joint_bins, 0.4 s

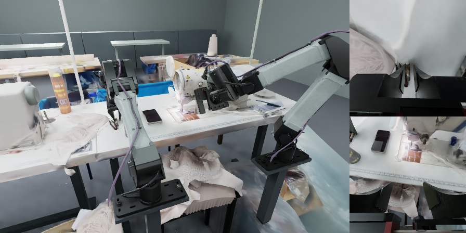R joints 48 68 34 -2 34 21, 275 -69 125, 86 12 -49, 15 -99 2, 86. L joints 5 146 129 -52 2 7, 541 292 17, 35 -1 -94, -5 -100 -1, 21. Camera -394 322 480, 83 -31 -46, -35 -94 0

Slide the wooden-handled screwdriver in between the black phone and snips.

128 128 128 128 128 128 255 128 129 130 127 128 128 63
